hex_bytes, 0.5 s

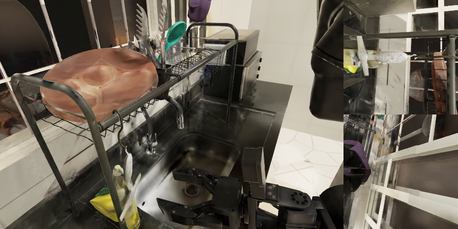R 127 -52 1083, -59 78 22, 36 0 93, 9. L -27 372 306, -90 16 41, 41 0 91, 75. Camera 666, -2 51 86, 100 4 0

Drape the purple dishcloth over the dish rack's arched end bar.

7FC7588F07FE8077FEFFF800800800800800800433
